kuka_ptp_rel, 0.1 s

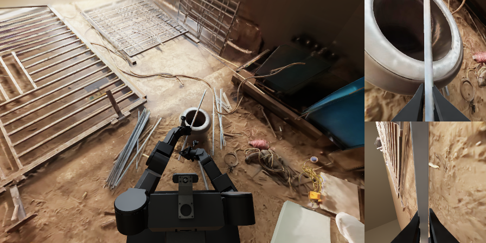R joints -19 10 28 -76 -85 -18 49, 452 -2 206, 30 82 -49, -17 -46 -87, 11. L joints 53 11 -25 14 40 -13 -29, 641 -78 213, 49 -57 -66, -33 -82 47, 10. Camera -144 29 1457, 57 -3 -82, -4 -100 2

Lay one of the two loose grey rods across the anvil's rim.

R: PTP_REL {A1 0.11, A2 -0.09, A3 -0.04, A4 0.46, A5 -0.23, A6 0.38, A7 -0.05}
R: GRIP(0.0)
L: PTP_REL {A1 0.30, A2 0.14, A3 -0.04, A4 -1.08, A5 -0.03, A6 -0.54, A7 0.70}
L: GRIP(0.0)
